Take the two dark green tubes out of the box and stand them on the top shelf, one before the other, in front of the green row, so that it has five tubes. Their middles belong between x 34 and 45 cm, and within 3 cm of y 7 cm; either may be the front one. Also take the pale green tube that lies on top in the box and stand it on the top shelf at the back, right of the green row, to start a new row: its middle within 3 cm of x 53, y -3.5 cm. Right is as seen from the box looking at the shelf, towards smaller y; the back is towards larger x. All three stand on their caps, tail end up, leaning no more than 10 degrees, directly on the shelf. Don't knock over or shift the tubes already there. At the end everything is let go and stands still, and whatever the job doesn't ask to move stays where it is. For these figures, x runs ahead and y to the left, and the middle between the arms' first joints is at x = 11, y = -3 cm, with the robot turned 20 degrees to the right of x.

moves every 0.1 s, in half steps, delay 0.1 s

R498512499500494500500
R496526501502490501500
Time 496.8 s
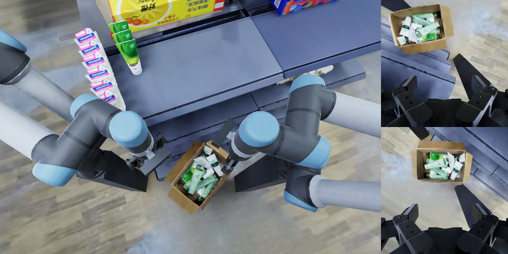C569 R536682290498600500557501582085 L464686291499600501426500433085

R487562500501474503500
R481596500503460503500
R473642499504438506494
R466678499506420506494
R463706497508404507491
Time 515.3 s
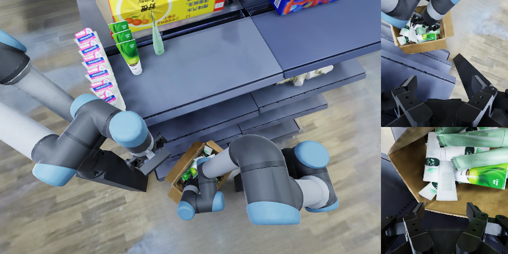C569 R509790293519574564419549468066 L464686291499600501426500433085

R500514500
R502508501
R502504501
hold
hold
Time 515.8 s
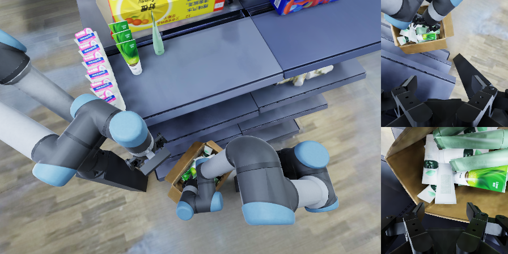C569 R509793292521574564419549469066 L464686291499600501426500433085

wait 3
R501508509
R505518517
R512544538499498497500
R520568556
R529594580
R537616598
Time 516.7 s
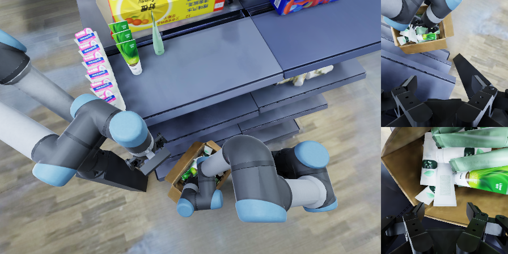C569 R510797296521574564419550469066 L464686291499600501426500433085

R537614598
R536606591
R530584572
R524566557
R521548543
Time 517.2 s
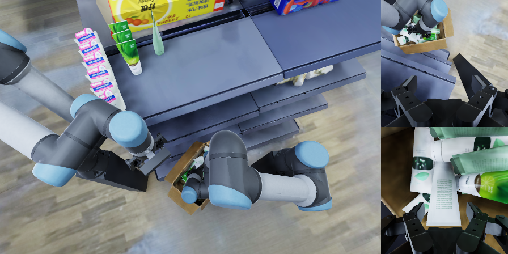C569 R514814310521574563419550468066 L464686291499600501426500433085

R518538534
R513526524
R510516514
R506508508
R505504504
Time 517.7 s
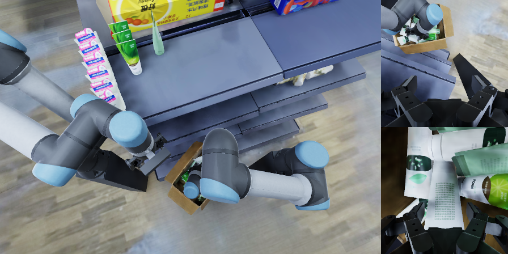C569 R516819314521574563419550468066 L464686291499600501426500433085

R503502503
hold
hold
hold
hold
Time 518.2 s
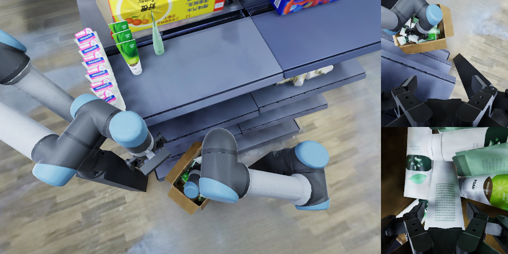C569 R516819315521574564419550468066 L464686291499600501426500433085

hold
R501500498498500499460
R501500498498502499460
R501498498498502499460
hold
R492486497502500505460
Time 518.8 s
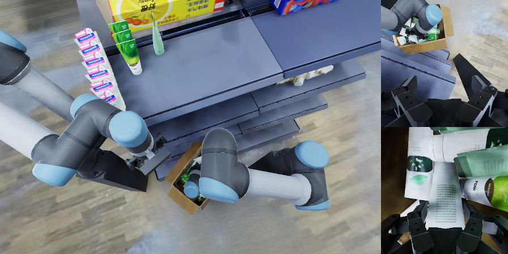C569 R517819315522574563420550468055 L464686291499600501426500433085

R488476498506500513460
R482462496510500520460
R478450496512500526460
R475440493511500523490
R475434491509500518490
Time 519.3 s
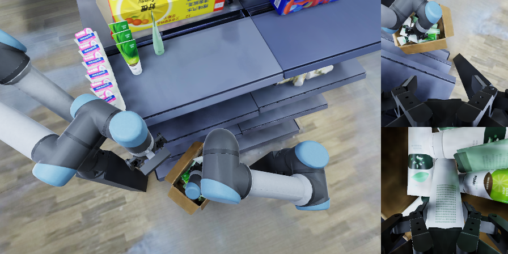C569 R515815314517574566416545470053 L464686291499600501426500433085

R476426485506500508490
R476420479500498500490
R481400476
R485380476498498495490
R490364480
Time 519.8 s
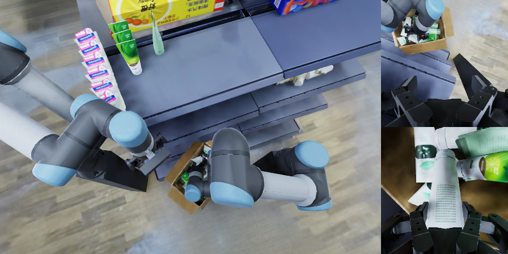C569 R512803312515573566415544471053 L464686291499600501426500433085

R495352485
R497370490
R498392493
R499428496
R499456496
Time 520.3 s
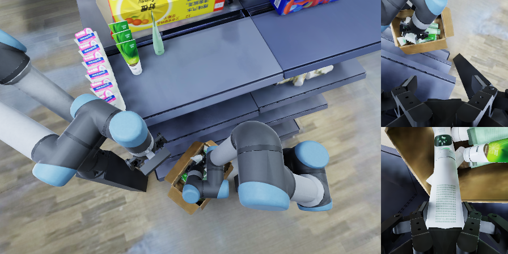C569 R512784310516573566416545470053 L464686291499600501426500433085

R499476497
R499488497
R499494497
R499496497
R499496497
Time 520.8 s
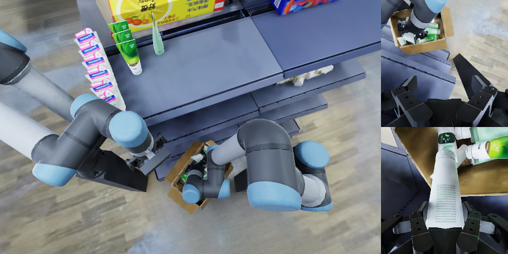C569 R512782310516573566416545470053 L464686291499600501426500433085

R498498499
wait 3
R500488500
R500476500
R500442500499498502490
R500412500501496504490
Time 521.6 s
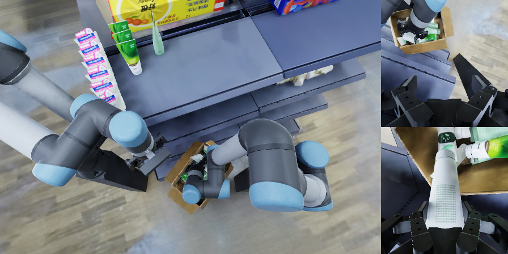C569 R512780310515573566416544470053 L464686291499600501426500433085

R503368499501492509490
R503334499500490511490
R505308498502490513490
R505290498502488513490
R507282498502488513490
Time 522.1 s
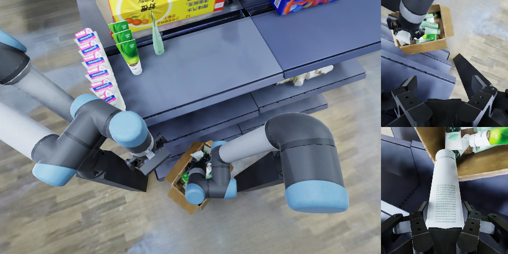C569 R511757309508574567415540466053 L464686291499600501426500433085

R507276498502488513490
R507274498501488515490
R507274498501488515490
R507272498501486515490
R505270498501486515490
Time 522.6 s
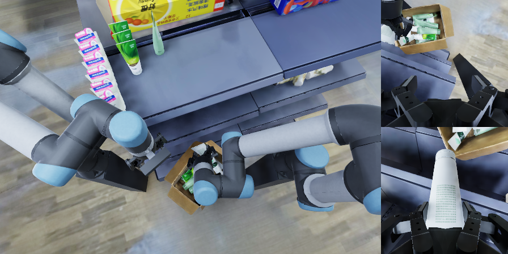C569 R512723309499574568414534461053 L464686291499600501426500433085

R505268498501486515490
R505268498501488515490
R503268499501488515490
R500268500501488515490
R494268504502486518490
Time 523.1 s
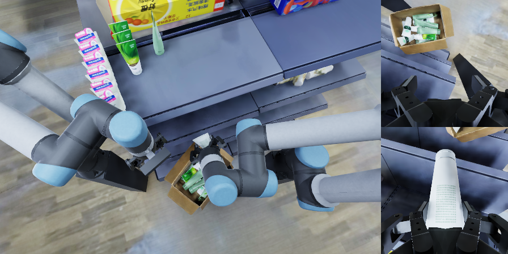C569 R513693309489573568415528456053 L464686291499600501426500433085

R490268509502486518490
R478270520502484520490
R468272529502484520490
R447282547501484522490
R429292562501482522490
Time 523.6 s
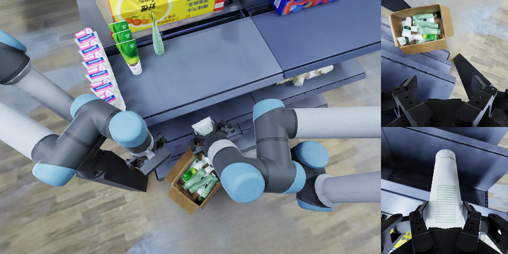C569 R510659311477571567416520450053 L464686291499600501426500433085

R402324586502482524490
R378352605502482524490
R357402623503482522490
R341442637503482522490
R332478644503484520490
